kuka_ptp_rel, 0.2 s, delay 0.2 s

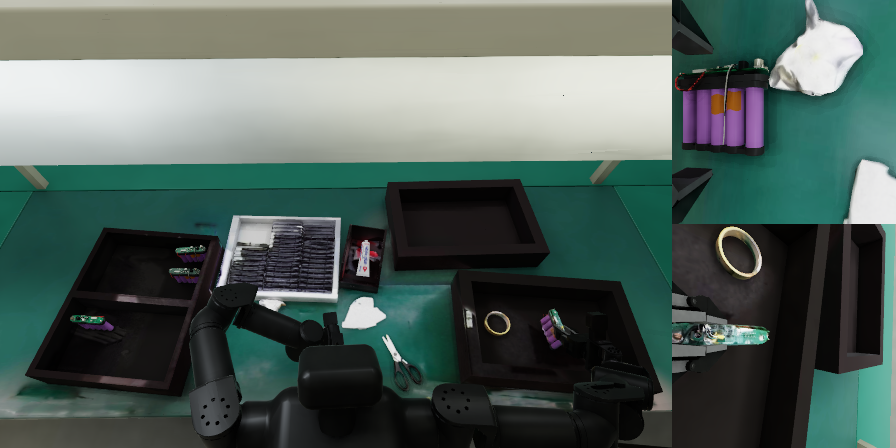R joints -67 -94 118 -60 -92 -11 37, 313 -739 129, 71 5 -70, 8 -100 0, 22. L joints -79 23 -122 -117 166 -16 62, 223 5 27, -16 -1 -99, 11 -99 0, 107. Camera -94 1 1337, 57 0 -82, -1 -100 0

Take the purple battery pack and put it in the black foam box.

R: PTP_REL {A1 0.53, A2 0.73, A3 0.76, A4 0.69, A5 -1.06, A6 -0.89, A7 0.13}
R: GRIP(4.7)
L: PTP_REL {A1 0.51, A2 -0.23, A3 -0.20, A4 0.94, A5 -0.28, A6 0.33, A7 -0.46}
